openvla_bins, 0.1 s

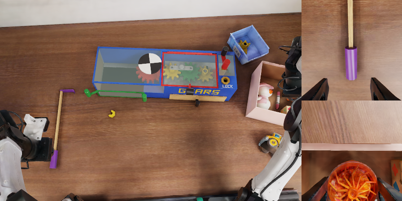R 518 -28 904, 42 43 80, -27 90 -34, 51. L -339 163 798, 2 27 96, 100 -3 -1, 45. Camera 885, -1 -37 -93

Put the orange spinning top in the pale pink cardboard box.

128 128 128 129 128 128 100 128 128 128 128 128 128 118
